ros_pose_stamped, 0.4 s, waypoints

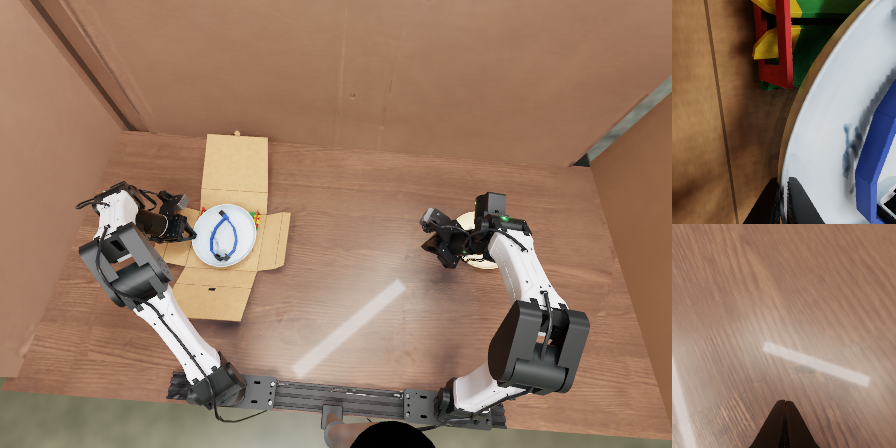R 363 -192 135, 21 53 -82, 88 -46 -8, 0. L 381 449 41, 18 -45 -87, -5 -89 45, 4. Camera 17 28 932, 44 2 -90, 8 -100 2
right_pose: {position: {x: 0.3625, y: -0.1920, z: 0.1354}, orientation: {x: -0.822, y: -0.484, z: -0.236, w: 0.186}}
right_gripper: {position: 0.0000}
left_pose: {position: {x: 0.3810, y: 0.4495, z: 0.0411}, orientation: {x: 0.968, y: -0.004, z: 0.094, w: 0.234}}
left_gripper: {position: 0.0044}

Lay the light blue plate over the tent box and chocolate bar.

right_pose: {position: {x: 0.3624, y: -0.1920, z: 0.1353}, orientation: {x: -0.819, y: -0.489, z: -0.237, w: 0.186}}
left_pose: {position: {x: 0.3808, y: 0.4514, z: 0.0471}, orientation: {x: 0.969, y: -0.012, z: 0.109, w: 0.220}}
left_gripper: {position: 0.0000}
